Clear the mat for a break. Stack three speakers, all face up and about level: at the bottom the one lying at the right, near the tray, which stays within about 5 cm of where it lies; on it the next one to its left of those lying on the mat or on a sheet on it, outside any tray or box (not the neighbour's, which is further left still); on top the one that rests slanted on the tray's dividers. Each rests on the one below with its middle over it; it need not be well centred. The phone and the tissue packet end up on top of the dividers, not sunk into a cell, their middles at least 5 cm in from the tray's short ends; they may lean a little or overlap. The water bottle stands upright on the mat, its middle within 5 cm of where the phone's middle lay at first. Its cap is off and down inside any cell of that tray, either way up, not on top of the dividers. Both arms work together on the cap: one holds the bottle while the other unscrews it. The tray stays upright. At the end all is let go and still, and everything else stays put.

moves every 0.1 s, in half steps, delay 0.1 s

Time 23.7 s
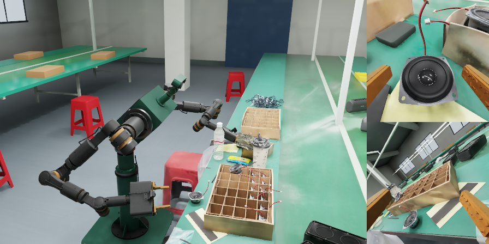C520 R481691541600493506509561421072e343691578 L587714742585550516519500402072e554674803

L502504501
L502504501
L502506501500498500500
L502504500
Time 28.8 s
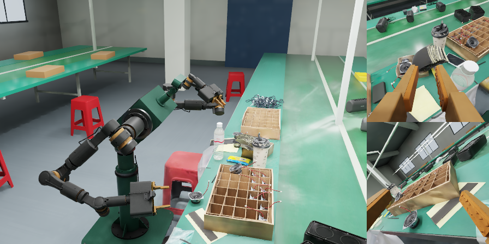C520 R481691541600493506509561421072e343691578 L554647725564546439427514433012e557664801

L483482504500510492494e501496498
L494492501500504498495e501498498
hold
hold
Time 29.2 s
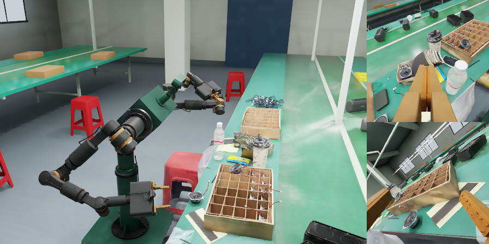C520 R481691541600493506509561421072e343691578 L552644726563543435424516437000e557663801

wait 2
L502504500500498502500e500498500
L512516497501492506500e500500500
L524532496501482512500e498502500
L534548496502474516500e498504500
L541562498502468518500e498508500
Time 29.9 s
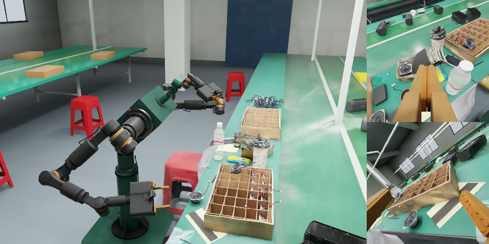C520 R481691541600493506509561421072e343691578 L556650725567548443431511428000e557663801

L546574501501462520500e496510501
L548586505500458518500e496512501
L550594512502454516500e496514499
L548600519503452512500e497514497
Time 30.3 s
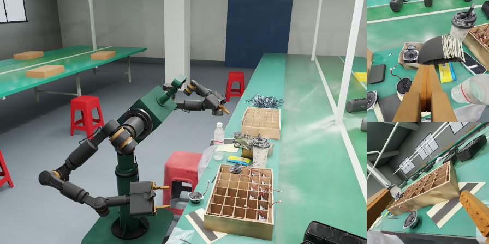C520 R481691541600493506509561421072e343691578 L567668726574559467457502410000e557665800

L545600524502450508500e497514497
L541600531500452502500e497516497
L536598537501456496500e496520499
L530594540503460495500e495520497
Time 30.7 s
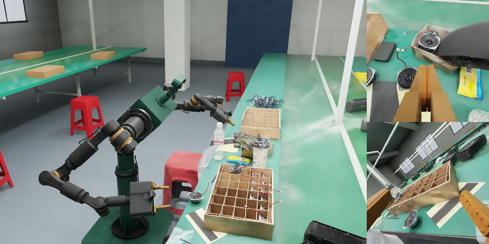C520 R481691541600493506509561421072e343691578 L577689732580560495493501400000e556669800

L524584539502464491500e495520497
L518574539501470487500e495518497
L513562536502478489500e496516499
L509550529502482489500e496514499
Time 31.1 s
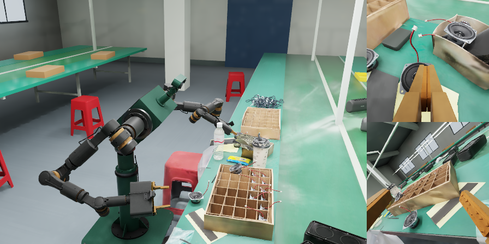C520 R481691541600493506509561421072e343691578 L581705740583553514517500401000e555673799

L505536521500488492500e498510499
L503520512501494496500e498506500
L501506506e500502500
hold
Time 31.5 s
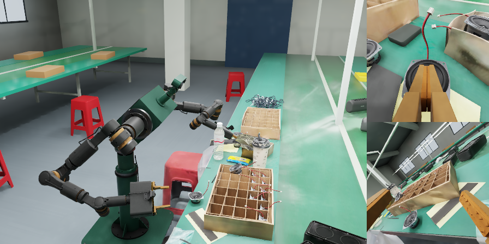C520 R481691541600493506509561421072e343691578 L582710743585550520523500403000e555674799

hold
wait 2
L502504500500500500540
L502506501500500500540
L502506501500500500540
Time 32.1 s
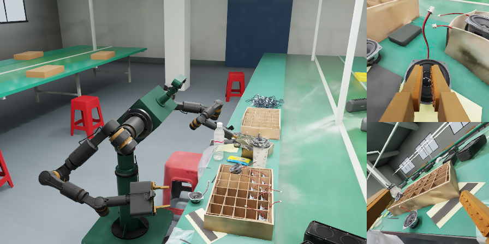C520 R481691541600493506509561421072e343691578 L582710744585549520523500403014e555674799

L504506501500500500540
L502506501500500500540
L502506500500500500530
L502504500500500500519
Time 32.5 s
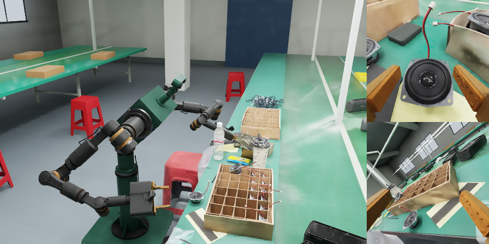C520 R481691541600493506509561421072e343691578 L583712744585549520523500403065e554675800

L500502502500500500507
L502504501
L502504500
L502504500
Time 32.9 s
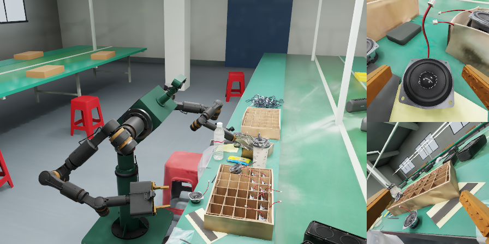C520 R481691541600493506509561421072e343691578 L583712744585549520523500403072e554675800

L502504501
L502504501
L502504500
L502504500
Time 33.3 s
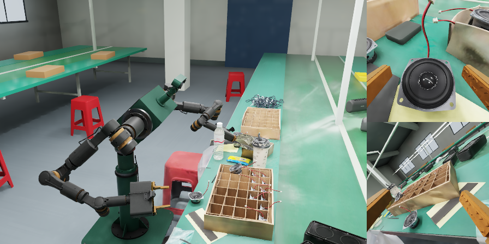C520 R481691541600493506509561421072e343691578 L584713744585549520523500403072e554675800

L502504501
hold
hold
hold
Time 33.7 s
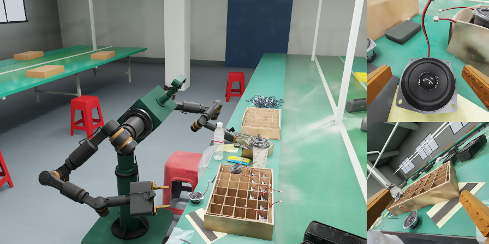C520 R481691541600493506509561421072e343691578 L584714744585549520523500403072e554675802

hold
L504510499500506500500
L508520498498510500500
L509520504500508500500
L507516504500508500500
L505510503
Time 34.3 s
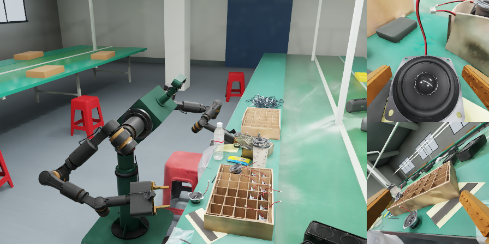C520 R481691541600493506509561421072e343691578 L586718744586549514517499401072e553676805

L505510503
L504514501
L504512501
L502506500500500500492
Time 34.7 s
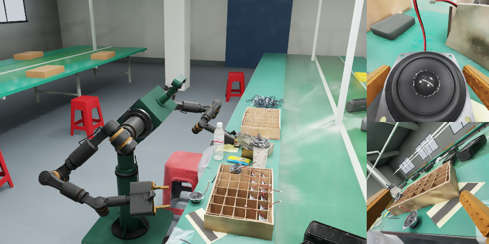C520 R481691541600493506509561421072e343691578 L587720744586550513516499401072e553676806

L500500500500500500492
L500500500500500500485
L500500500500500500485
L500500500500500500492
